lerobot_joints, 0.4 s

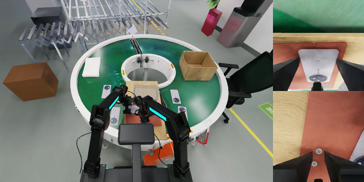R joints 35 114 89 -64 1 108, 316 -44 81, 0 1 -100, 96 27 0, 23. L joints -17 129 106 -59 25 70, 427 48 71, 1 -42 -91, 100 1 0, 74. Camera -104 27 922, 64 -2 -76, -1 -100 2
{"right_j1.pos": 34.6, "right_j2.pos": 114.3, "right_j3.pos": 88.9, "right_j4.pos": -63.6, "right_j5.pos": 0.9, "right_j6.pos": 108.1, "right_grip.pos": 27, "left_j1.pos": -17.0, "left_j2.pos": 129.5, "left_j3.pos": 106.4, "left_j4.pos": -59.0, "left_j5.pos": 24.9, "left_j6.pos": 70.4, "left_grip.pos": 88}

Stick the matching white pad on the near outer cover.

{"right_j1.pos": 34.4, "right_j2.pos": 115.1, "right_j3.pos": 87.4, "right_j4.pos": -61.5, "right_j5.pos": 1.1, "right_j6.pos": 108.1, "right_grip.pos": 28, "left_j1.pos": -17.0, "left_j2.pos": 129.5, "left_j3.pos": 106.4, "left_j4.pos": -59.0, "left_j5.pos": 24.9, "left_j6.pos": 70.4, "left_grip.pos": 70}
